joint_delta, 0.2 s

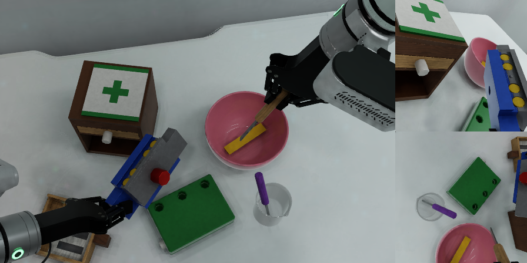R joints 56 62 -124 -85 97 73 -110, 382 -158 262, 12 33 -94, 47 81 34, 12. L joints -18 -82 140 81 46 27 -121, 317 78 130, 29 -76 -58, -59 -62 52, 19. Camera 96 1 806, 42 -8 -90, -18 -98 0

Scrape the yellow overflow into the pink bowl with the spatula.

R514474464380450501852488 L636449416379388683567481
